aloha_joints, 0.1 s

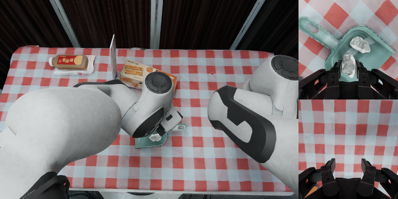R joints -25 -5 15 -149 2 144 29, 429 -329 152, 0 0 -100, -100 -6 0, 55. L joints -33 25 -4 -128 3 152 54, 437 -73 42, -1 0 -100, -68 74 1, 27. Camera 176 -57 872, 40 1 -92, 4 -100 1
[-0.569, 0.443, -0.065, -2.226, 0.050, 2.660, 0.945, 0.32, -0.439, -0.079, 0.260, -2.599, 0.039, 2.521, 0.514, 0.64]

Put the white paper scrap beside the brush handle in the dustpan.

[-0.584, 0.479, -0.055, -2.199, 0.067, 2.676, 0.925, 0.00, -0.439, -0.079, 0.260, -2.599, 0.039, 2.521, 0.514, 0.64]
